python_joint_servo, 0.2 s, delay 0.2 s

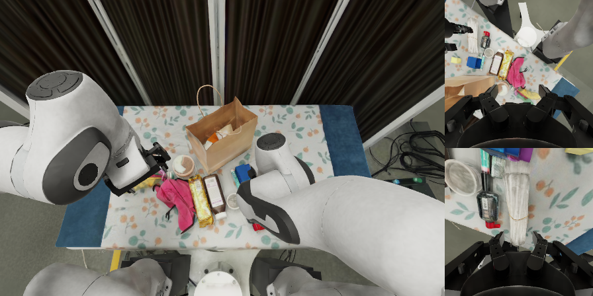R joints 8 -7 11 -163 -7 135 -56, 259 -187 91, -30 -21 -93, 57 -82 0, 61. L joints -15 -48 5 -154 -3 101 85, 269 182 335, -11 -8 -99, -62 78 1, 85. Camera 121 -23 901, 39 4 -92, 5 -100 -2
right.servo_j([0.133, -0.129, 0.185, -2.847, -0.122, 2.351, -0.975])
right.gripper.move(0.061)
left.servo_j([-0.258, -0.833, 0.079, -2.692, -0.046, 1.765, 1.491])
left.gripper.move(0.085)

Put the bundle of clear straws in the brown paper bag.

right.servo_j([0.124, 0.032, 0.166, -2.842, -0.195, 2.493, -0.915])
